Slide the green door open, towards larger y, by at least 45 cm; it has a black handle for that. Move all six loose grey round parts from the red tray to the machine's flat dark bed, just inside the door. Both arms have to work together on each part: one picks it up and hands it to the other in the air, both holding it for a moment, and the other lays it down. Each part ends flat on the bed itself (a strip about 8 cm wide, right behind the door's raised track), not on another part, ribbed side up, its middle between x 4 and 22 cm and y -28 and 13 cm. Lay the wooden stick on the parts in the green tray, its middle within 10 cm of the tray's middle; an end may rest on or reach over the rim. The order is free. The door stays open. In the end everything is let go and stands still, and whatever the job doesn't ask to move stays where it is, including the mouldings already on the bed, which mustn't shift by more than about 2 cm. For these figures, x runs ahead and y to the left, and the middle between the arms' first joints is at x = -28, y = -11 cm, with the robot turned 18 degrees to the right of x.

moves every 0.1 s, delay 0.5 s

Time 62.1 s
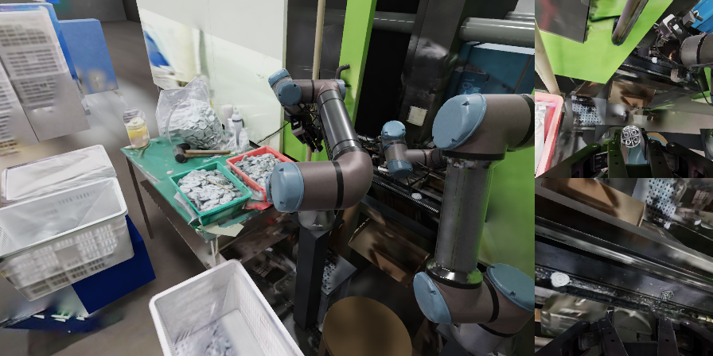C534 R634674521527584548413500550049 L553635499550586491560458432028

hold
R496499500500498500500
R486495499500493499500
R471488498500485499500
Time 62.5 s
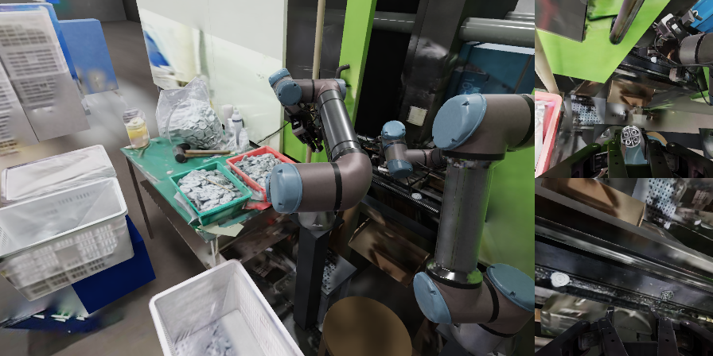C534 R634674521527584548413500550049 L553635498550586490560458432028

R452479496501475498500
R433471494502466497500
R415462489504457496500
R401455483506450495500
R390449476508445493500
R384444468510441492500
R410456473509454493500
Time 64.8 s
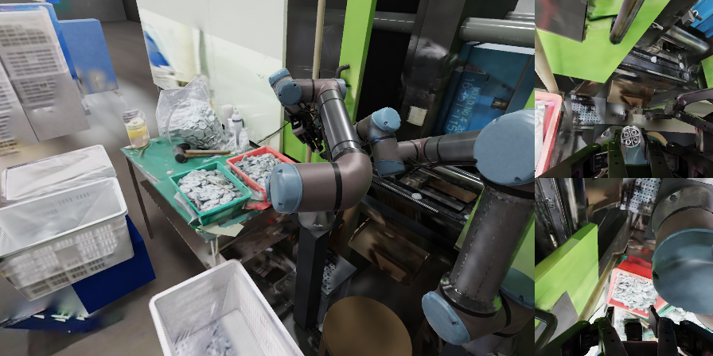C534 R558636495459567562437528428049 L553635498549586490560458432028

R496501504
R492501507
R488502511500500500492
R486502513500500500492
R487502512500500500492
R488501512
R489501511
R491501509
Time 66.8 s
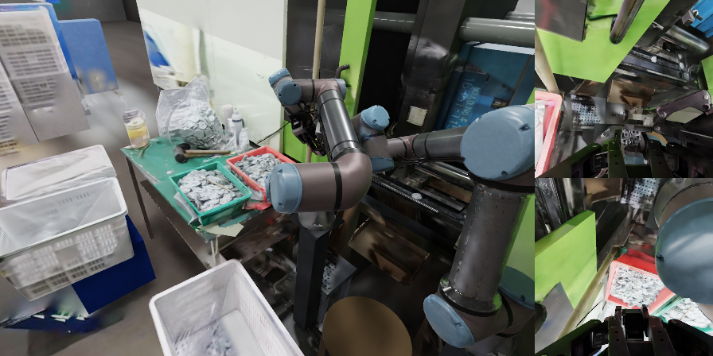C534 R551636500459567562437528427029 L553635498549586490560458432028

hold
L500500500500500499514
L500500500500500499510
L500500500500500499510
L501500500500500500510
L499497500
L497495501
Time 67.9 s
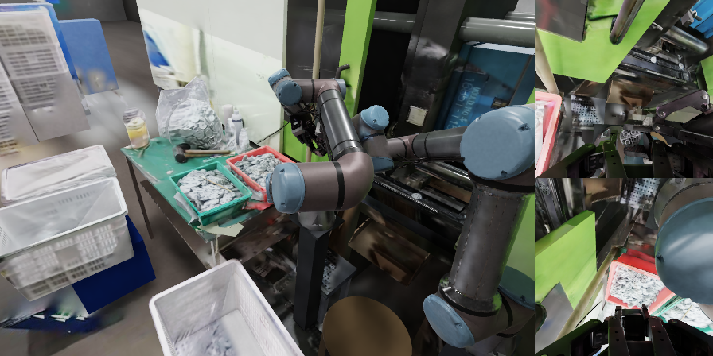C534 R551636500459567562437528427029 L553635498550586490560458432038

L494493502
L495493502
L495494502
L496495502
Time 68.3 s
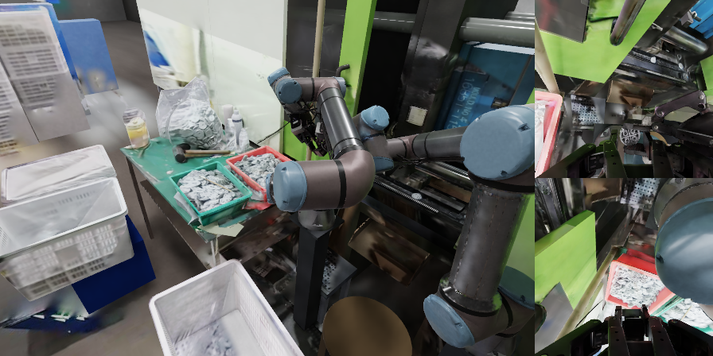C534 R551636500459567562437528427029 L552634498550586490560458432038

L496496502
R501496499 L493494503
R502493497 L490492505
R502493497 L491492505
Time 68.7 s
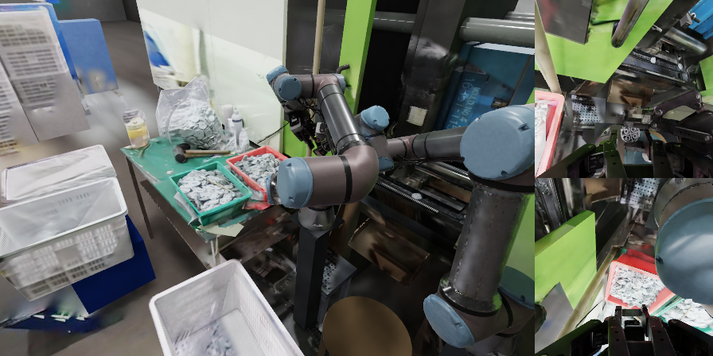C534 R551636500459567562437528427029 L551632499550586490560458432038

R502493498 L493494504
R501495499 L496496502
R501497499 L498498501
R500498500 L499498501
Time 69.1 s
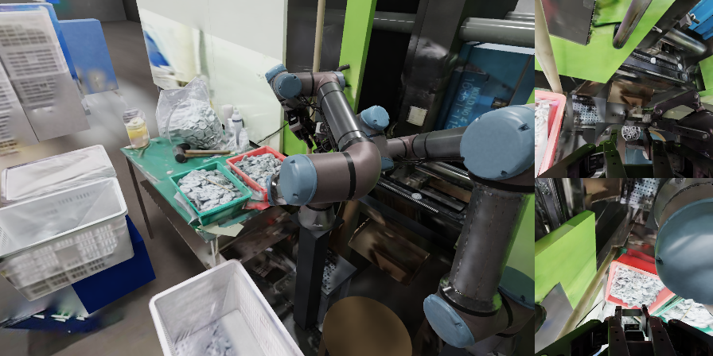C534 R551636500459567562437528427029 L550632499550586490560458432038

hold
hold
hold
hold
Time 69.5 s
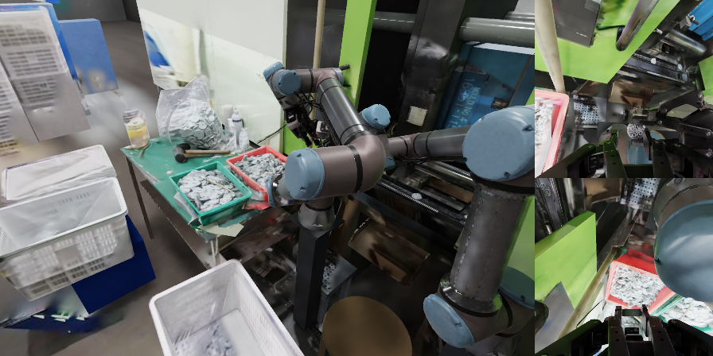C534 R551635499459567561437528427029 L548630500550586490560458432038

hold
hold
hold
R506504504499503501490
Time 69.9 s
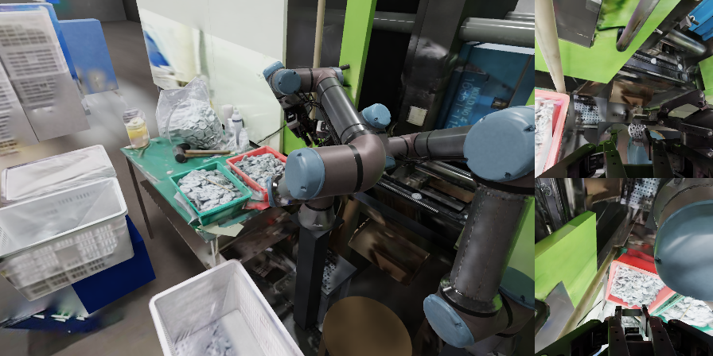C534 R552634499459567562437528427029 L548630500550586490560458432038

R522513514496510502490
R546527528491521504490
R576544542487533506490
R605559552483545508490
R590551542486538506490
R607558542485545507490
R622563539485550508490
R600552529488541507490
R613557525488547508490
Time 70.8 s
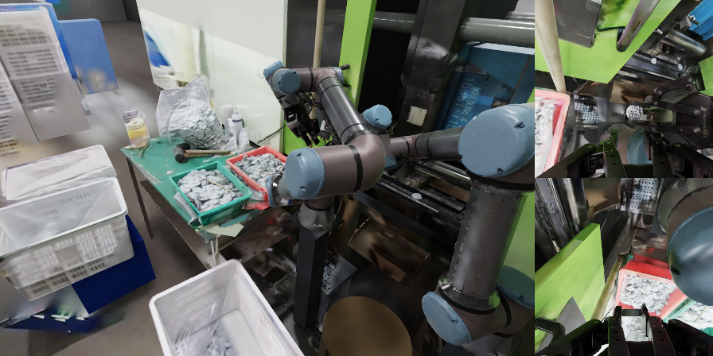C534 R561639505466569563427522436029 L548629500549586490560458432038

R618558519489548508490
R594546513492539506490
R595545508493539505490
R585540503494535504490
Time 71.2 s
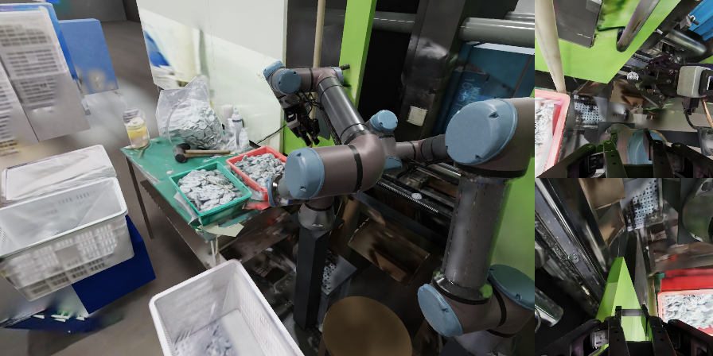C534 R586653516485576563407510465029 L548629500549586490560458432038

R571533500495529503490
R551524499496521502490
R531515498498513502490
R517509498499507501490
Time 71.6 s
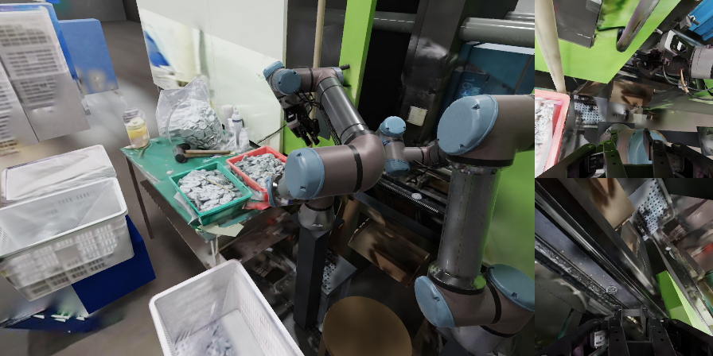C534 R612665522503581559400503501029 L548629500550586490560458432038

R508505498499503501490
R504503499
R502502499
R501502499
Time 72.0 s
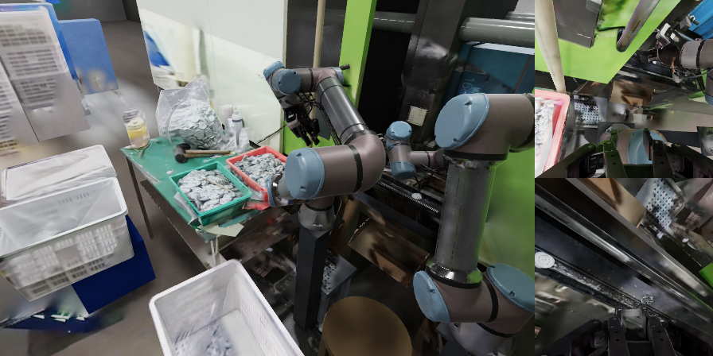C534 R628672523514583554403500524029 L548629500550586490560458432038

hold
hold
hold
hold
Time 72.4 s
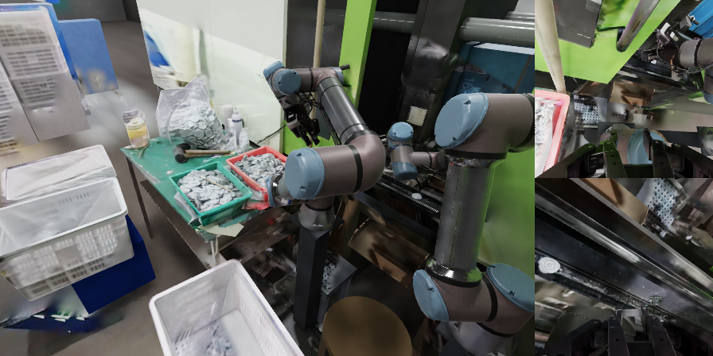C534 R632674523516584552404500529029 L548629500550586490560458432038

hold
hold
L498504502500501501500
L492513508502504503500
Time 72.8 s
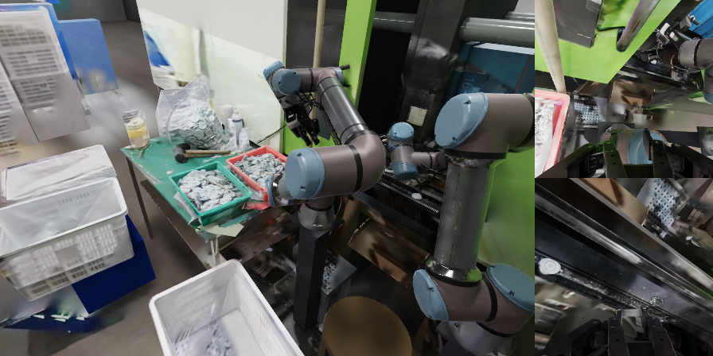C534 R632675522516584552404500530029 L548629500550586490560458432038

L483527518504509506500
L473544528506514511500
L463560538508519515500
L455575546509523519500
L450585551510527522500
L446591552511529524500
L445593550511531525500
L445591546511531525500
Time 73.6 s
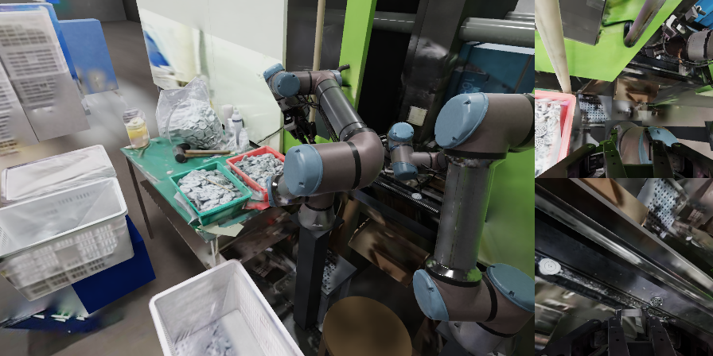C534 R632675522516584552404500529029 L545635504545589490558463427038

L448584540510530525500
L452575534509528523500
L458564527507524521500
L466550520505520518500
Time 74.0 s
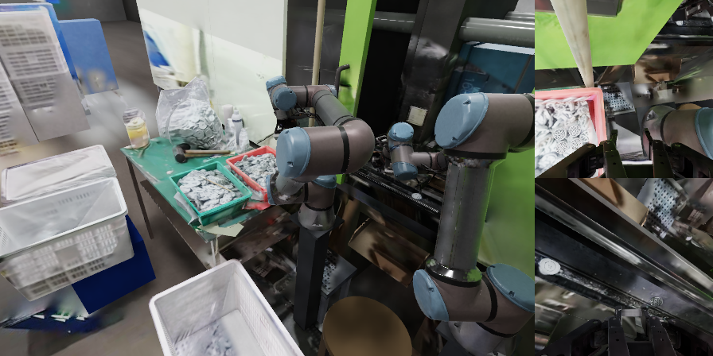C534 R632675522516584552404500529029 L533654516527596490546478414038

L475536513504515513500
L484523508502510509500
L491513504501506505500
L495507502501503503500
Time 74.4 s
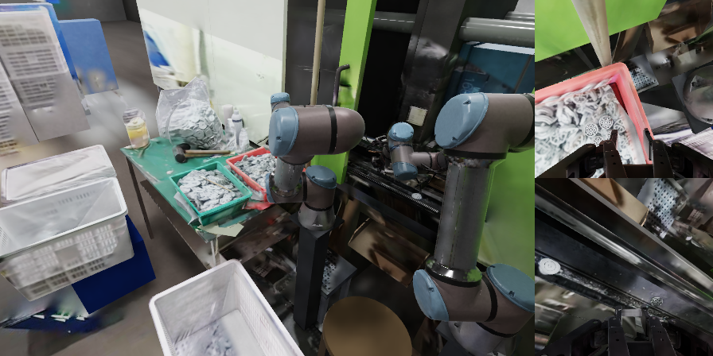C534 R632675522516584552404500529029 L521675526505600495526494404038

L498504501
L499502500
hold
hold
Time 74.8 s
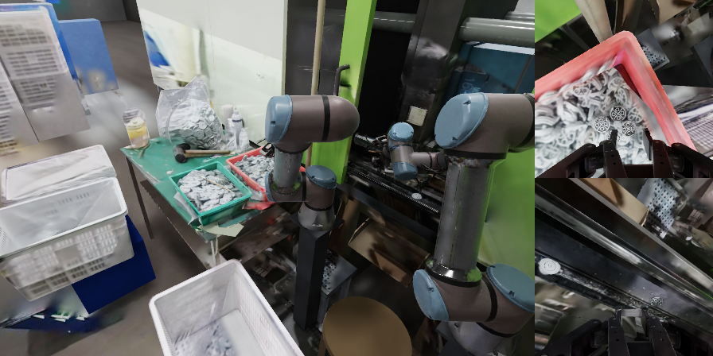C534 R632675522516584552404500529029 L514684530493600499514500401038

hold
hold
hold
R498503504500505500490 L500505500
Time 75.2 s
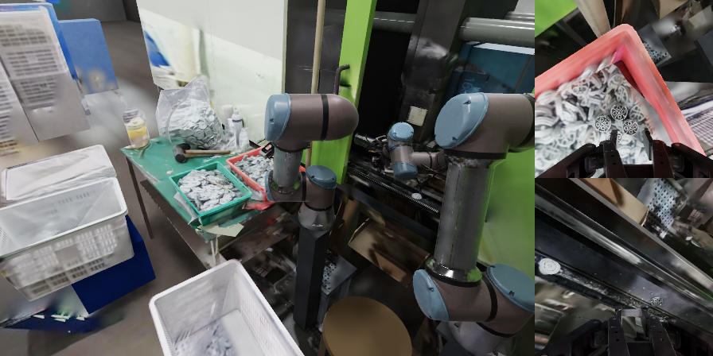C534 R632675522516584552404500529029 L513686530490600500511501401038

R496506508500509500490 L499511500499500501500
R494509511500513500490 L499516499
R492512513500515500490 L498520499
R492513514500517500490 L498521499499500502500
R491513515500517500490 L498521499
R491514515500518500490 L498518499
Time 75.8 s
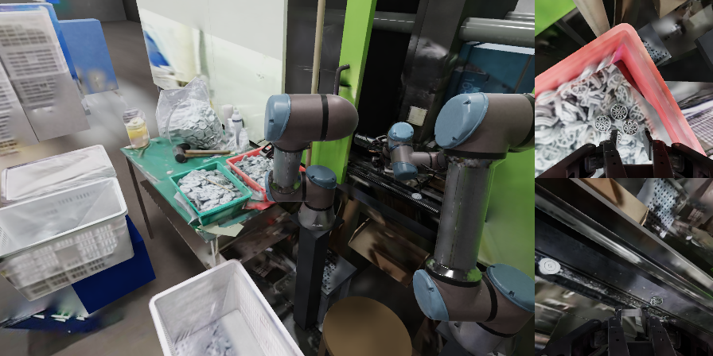C534 R632675523516584552405500530029 L513686530490600500511501401038

R491514515500518500490 L499515499
R491514515500518499490 L499512500
R491514515499518499490 L499510500
R492514515499518500490 L499508500
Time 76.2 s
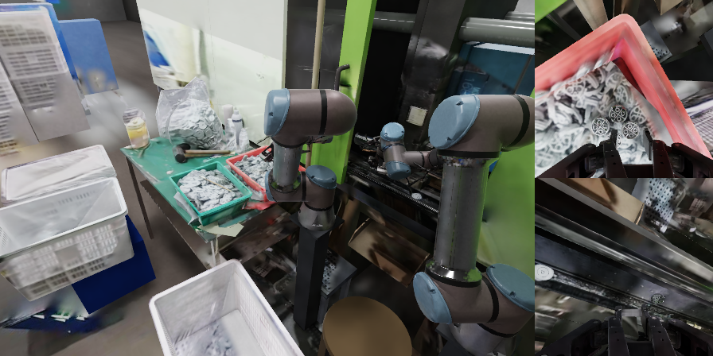C534 R631677526522584550409500542029 L513690530489599499511501401038

R492514515499517500490 L499507500
R493515515500516500490 L499505500
R495516515500515500490 L499503499
R497517514500512500490 L499502499500500500480
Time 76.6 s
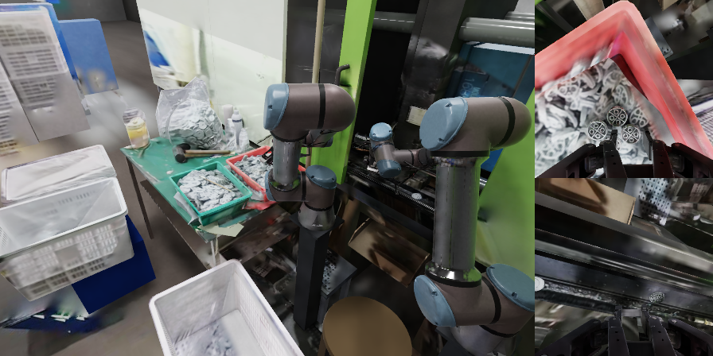C534 R629680530530584546416500555028 L512694530488599499511501401038

R500518513500510500490 L500501499500500500480
R503519511500506500490 L500501500500500500480
R505520510500504500490
R506518508 L500500500500500500491
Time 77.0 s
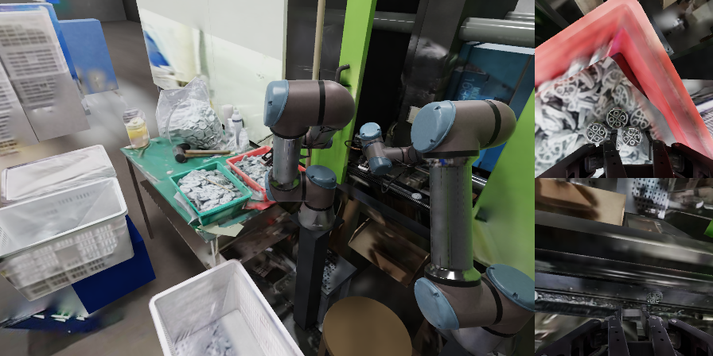C534 R627683533536584541425500566028 L512696530488599499511501401038

R507516507 L500500500500500500491
R506513506 L500497500500500500491
R505511504 L500494500
R504509503 L501489500
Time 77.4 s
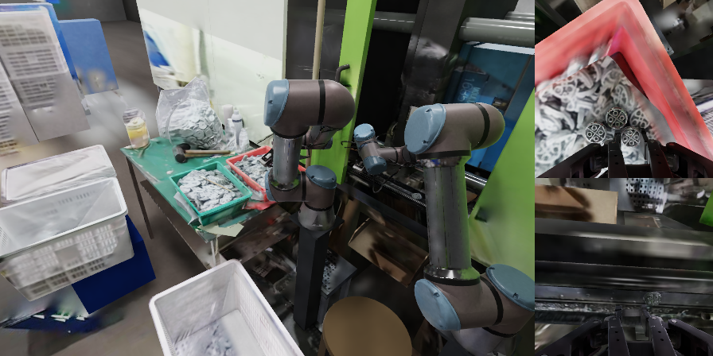C534 R627687536539584538431500572028 L512696530488599499511501401028

R503507503 L502483501
R502505502 L502479501
R502504501 L503477501
R501502501500500500514 L503476501
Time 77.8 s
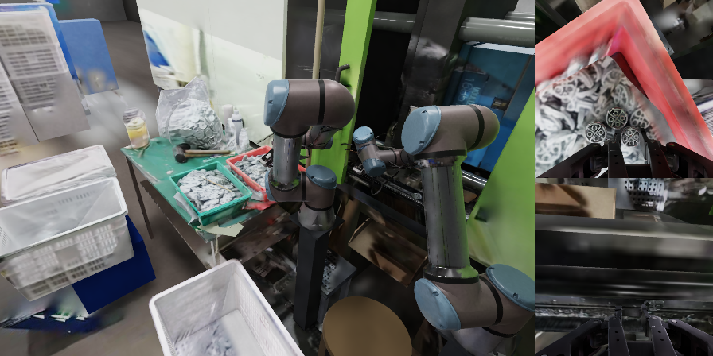C534 R628691538540584537432500574028 L512696530488599499511501401028

R501502500500500500509 L504475501
R500501500500500500509 L506477500500498498490
R500501500499500500509 L509478498500496497490
L512479497499495495490
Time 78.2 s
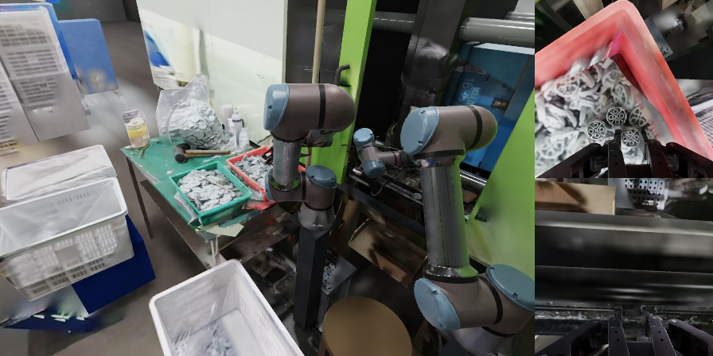C534 R629693539540584537432500574028 L512694530488599499511500401028

L515480496499494494490
R499498498 L516481495499493493490
R498495497 L517482494499492493490
R495490495 L517482493499492493490
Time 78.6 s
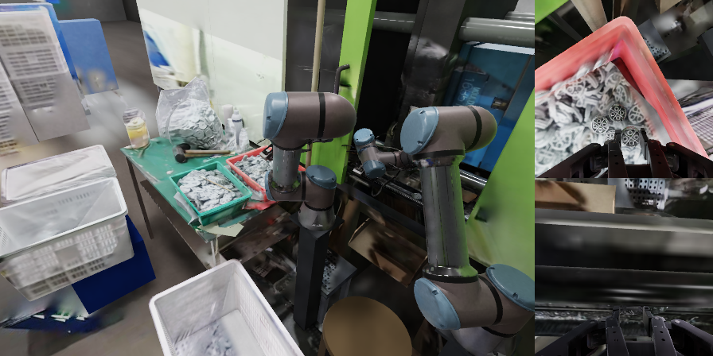C534 R629693539540584537432500574036 L513688530488599499511500401028

R493485493 L516482493499492493490
R492481492501499500500 L516481492499492493490
R492479491 L516481492499493493490
R493479489501496500500 L516481492498493493490
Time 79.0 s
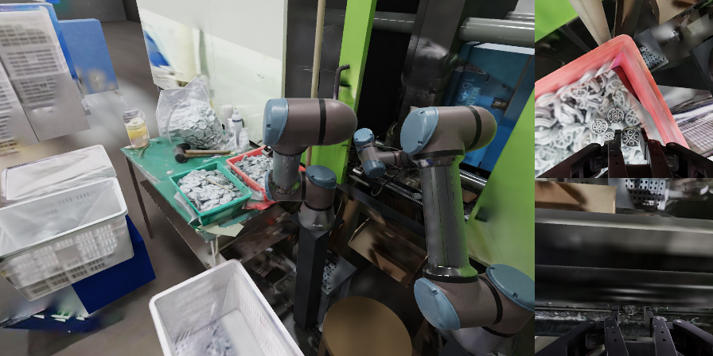C534 R629693539540584537432500574037 L516684529492600498515499401028

R495478488501494500500 L516481492498493493490
R497479486500490500513 L516481492498493493490
R500479485501488500513 L515481492498493493490
R503481484501485500513 L515481491499493493490
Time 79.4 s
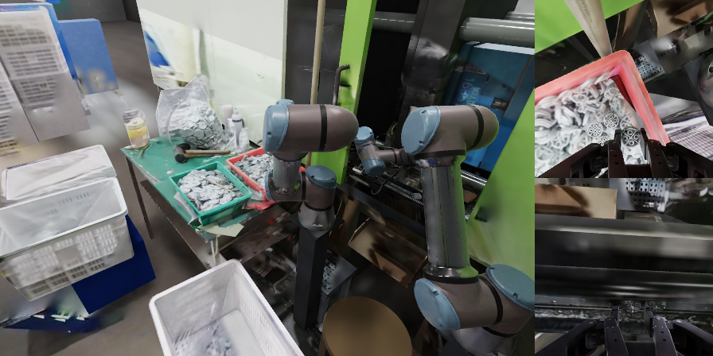C534 R628691538540584536432500574037 L520679527499600496522497403028

R506482484501484500513 L515481491499493494490
R507483484501482500500 L515481491499493494490
R508483483501481500500 L515481491498493494490
R508484483500481500500 L515481490498493494490
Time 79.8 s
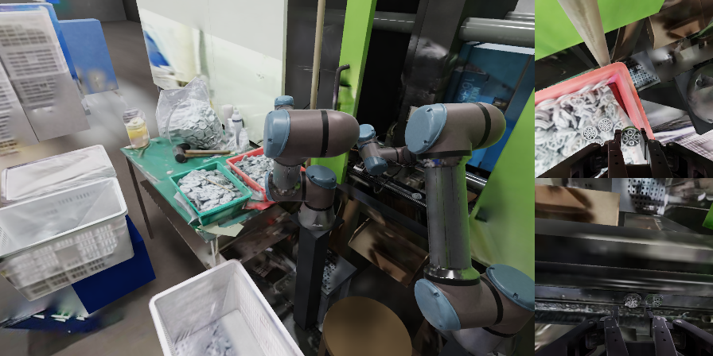C534 R627686535538584538429500570037 L524675525505600495528494404028

R509484483500481500500 L514481490498493494490
R509484483500481500500 L514481490498493494490
R509484483501481500500 L514481490498493494490
R509484483501481500500 L514481490498493494490
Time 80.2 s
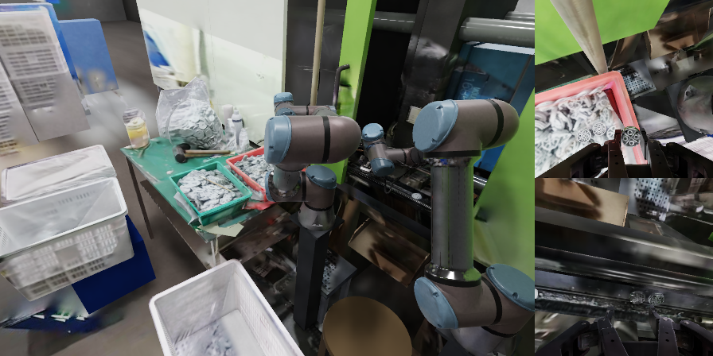C534 R628683531533584543420500560050 L527671523510599494533491406028

R508484483501481500500 L514481490498493494490
R506487487501485500500 L511485492499495495490
R504490491501490500500 L507489494499496497490
R502493495501494500500 L504493497
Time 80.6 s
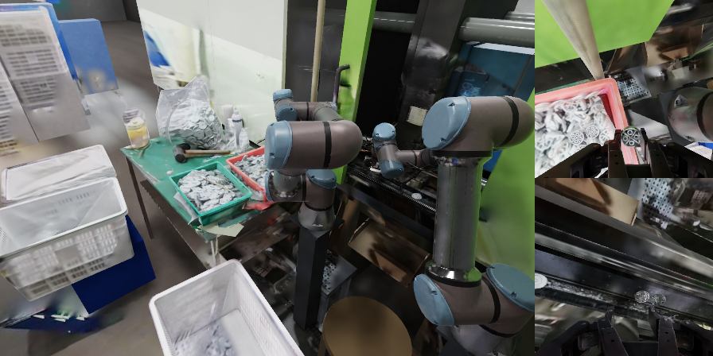C534 R630679527525584547412500547050 L530667520515599493537488408028

R501496497501497500500 L502495498
R501497498 L502497499
R500498499 L501497500
R500498499 L501498500
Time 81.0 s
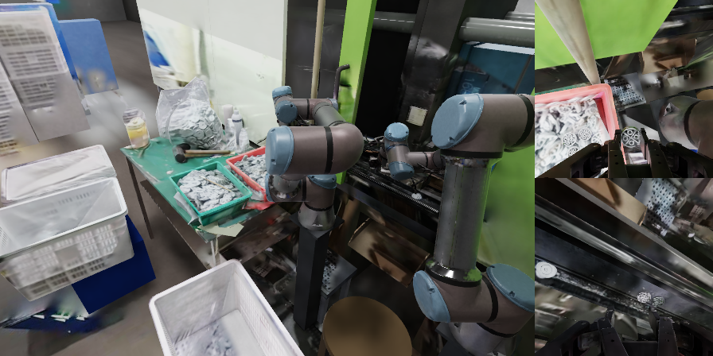C534 R632676524519584550406500535050 L533663518520598492541484410028

hold
hold
hold
hold
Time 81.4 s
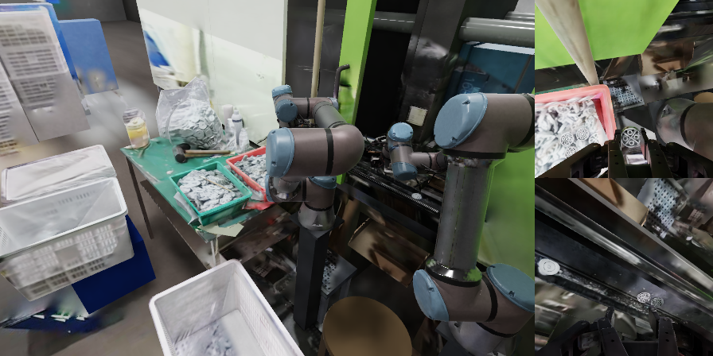C534 R632675523516584552404500530050 L534662517521597492543483411028

hold
L504495496499498498490
L515480487497493494490
L529460473494486487490
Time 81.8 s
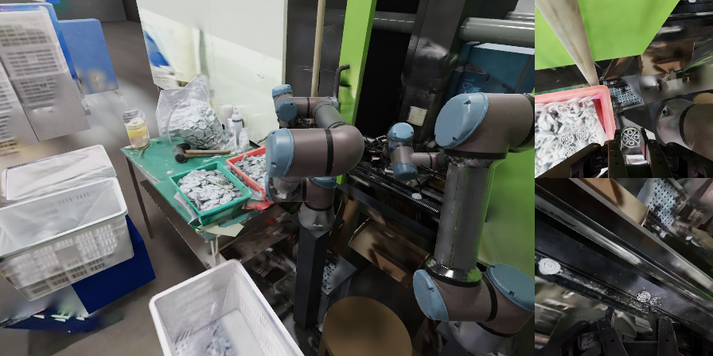C534 R632675522516584552404500529050 L534662517521597492543483411028

L543440458491479482490
L552426447489475478490
L553424443488474478490
L545435450489478481490
L531454464492485487490
L519472477495491492490
L510485488497495496490
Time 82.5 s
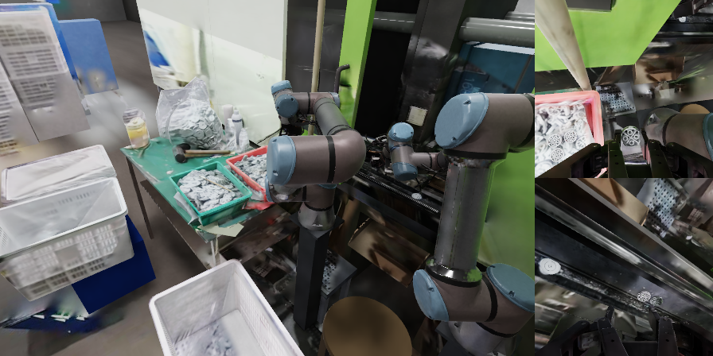C534 R632675522516584552405500530050 L540654512531595491550476417028

L505493494499497498490
L502497497
hold
hold
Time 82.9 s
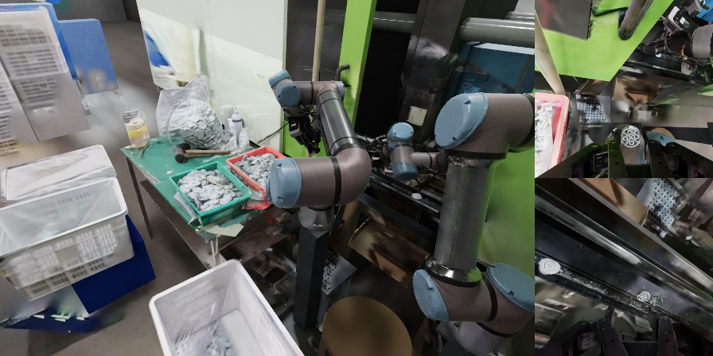C534 R632675522516584552404500530050 L551638500547588490559460429028

hold
hold
hold
hold
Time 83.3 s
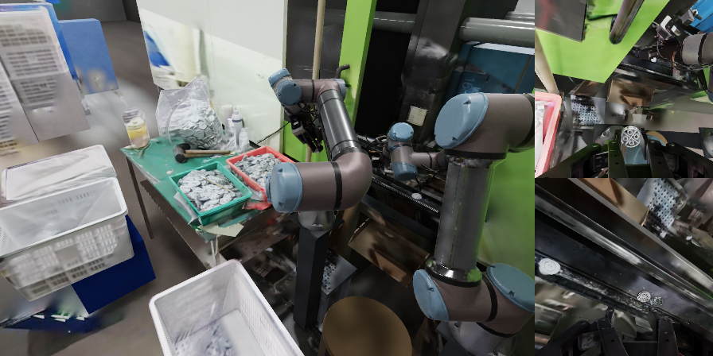C534 R632675522516584552404500530050 L553635498550586490560458432028

R495497500500498499500
R480490499501491499500
R457480496502482498500
R431466492504470496500
R406453485507459495500
R385443475510450493500
R406453478508459494500
R397447469511455493500
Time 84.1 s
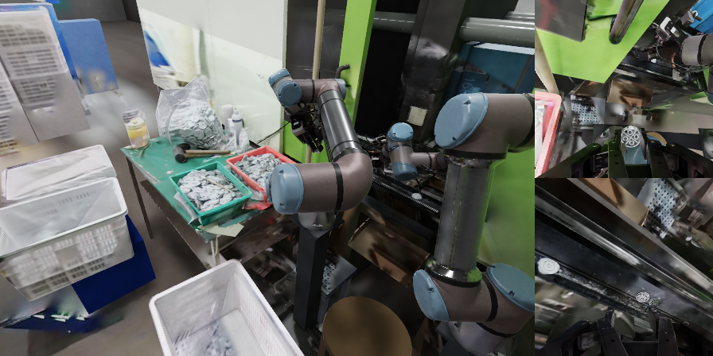C534 R631674522515584552404500527050 L553635498550586490560458432028

R392443460513452492500
R414453466511461493500
R408449458513458493500
R409448452515458493500
